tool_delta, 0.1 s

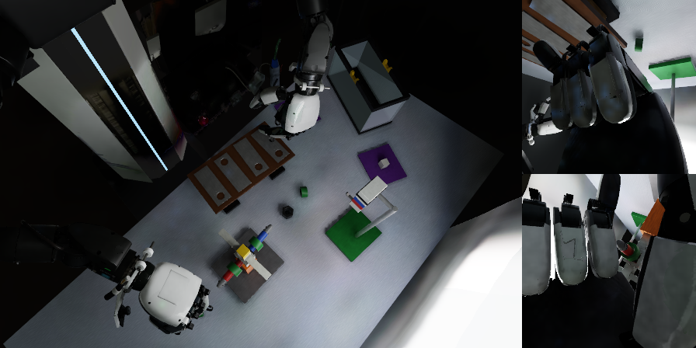R -159 721 -7, 20 97 13, -90 13 41, 42, tips 39 101 69, 40 35 75, 23 74 8, 39 72 -5, 53 72 -17. L -3 706 423, -93 35 -13, 34 64 -69, 43, tips 29 -106 73, 31 -38 76, 19 -74 9, 32 -73 -5, 47 -73 -20. Camera 857, 0 93 36, 100 0 0

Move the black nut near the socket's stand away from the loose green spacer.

R511516516495516490507t500499500i500500500 L500500500500500500506t500501500i500499500
